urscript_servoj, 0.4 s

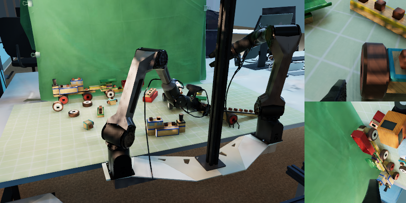R joints -21 77 -58 64 57 51, 360 -258 246, 66 53 -53, -74 38 -55, 57. L joints -56 121 -61 20 -30 -13, 266 -163 37, 33 -82 -46, -92 -39 2, 96. Camera -689 424 499, 88 -31 -36, -33 -94 0
servoj([-0.3600, 1.3453, -1.0060, 1.1101, 0.9869, 0.8936]) # right
rq_move(109) # right
servoj([-0.9773, 2.1090, -1.0608, 0.3517, -0.5196, -0.2291]) # left
rq_move(10) # left

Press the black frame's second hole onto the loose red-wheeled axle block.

servoj([-0.3207, 1.3069, -0.9113, 0.8577, 0.9958, 0.9892]) # right
servoj([-0.9684, 2.0540, -0.9974, 0.3676, -0.5377, -0.2269]) # left
rq_move(8) # left
